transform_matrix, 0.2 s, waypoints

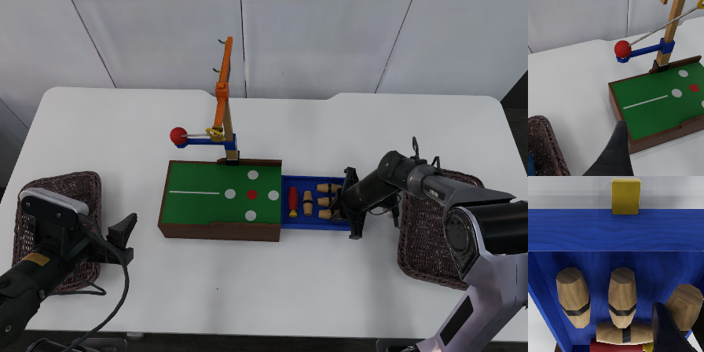R 320 -192 78, 2 38 -93, -100 4 0, 21. L 219 231 320, 80 -28 -53, -33 -95 0, 69. Camera -20 -15 884, 48 -1 -88, -1 -100 1
right matrix: -0.037 -0.999 0.019 0.320 -0.926 0.041 0.375 -0.192 -0.376 -0.003 -0.927 0.078; gripper: 0.021
left matrix: 0.499 -0.327 0.803 0.219 -0.171 -0.945 -0.278 0.231 0.850 0.002 -0.527 0.320; gripper: 0.069

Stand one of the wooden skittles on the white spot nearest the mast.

right matrix: 0.358 -0.904 0.235 0.321 -0.914 -0.289 0.284 -0.192 -0.189 -0.317 -0.930 0.132; gripper: 0.000
left matrix: 0.500 -0.322 0.804 0.220 -0.174 -0.947 -0.271 0.232 0.848 -0.004 -0.530 0.319; gripper: 0.070
